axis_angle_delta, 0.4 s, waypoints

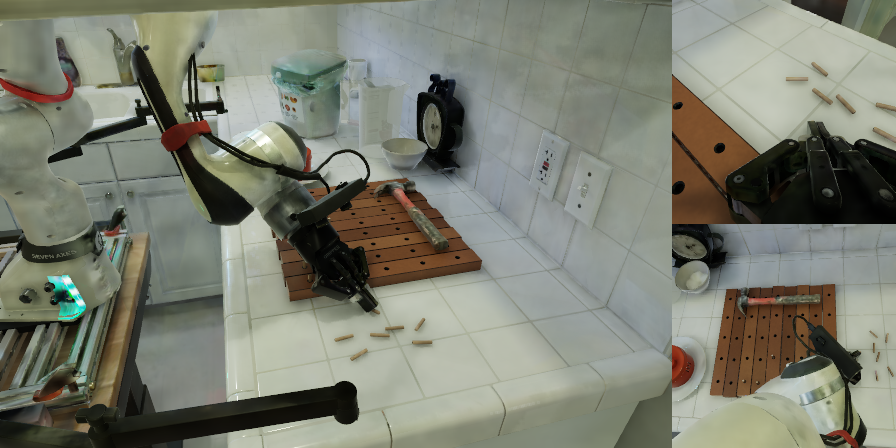R 520 -271 15, 53 -59 -61, -74 -67 0, 4. Camera 344 -796 500, 19 83 -52, 97 -23 0

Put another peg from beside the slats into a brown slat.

position: 0.0 1.0 3.8; rotation: 0.38 0.17 -0.91 5.1; gripper: 0.0
